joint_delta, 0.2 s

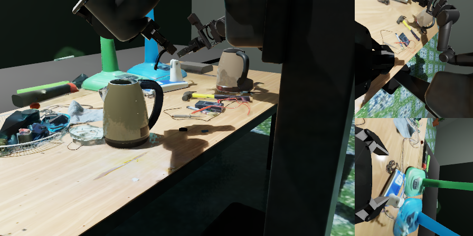R joints 8 -8 -16 -115 8 45 36, 469 -329 195, 81 20 -56, 25 -97 1, 107. L joints -18 51 -38 -128 6 16 -87, 224 74 289, -46 -57 -68, -78 63 0, 26. Camera -443 951 436, 55 -76 -33, -81 -59 0

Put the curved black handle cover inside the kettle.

L535568591549597408471474
